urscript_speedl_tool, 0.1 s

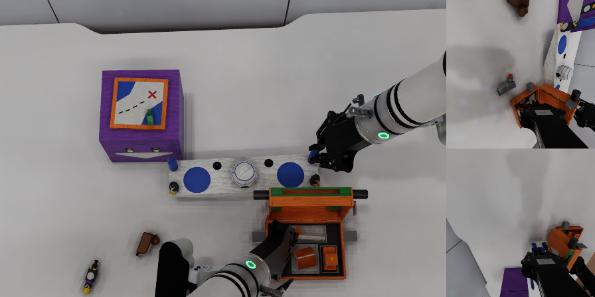R 141 854 273, -42 91 -2, 5 -1 -100, 13. L 102 899 152, 47 76 45, 14 -56 82, 6. Camera 931, 0 95 31, 100 0 0

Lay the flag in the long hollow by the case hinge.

speedl(in_tool([0.000, 0.000, 0.000, 0.00, 0.00, 0.00]), a=5) # right
rq_move(255) # right
speedl(in_tool([-0.004, -0.009, 0.005, 0.01, -0.01, -0.10]), a=5) # left
rq_move(255) # left
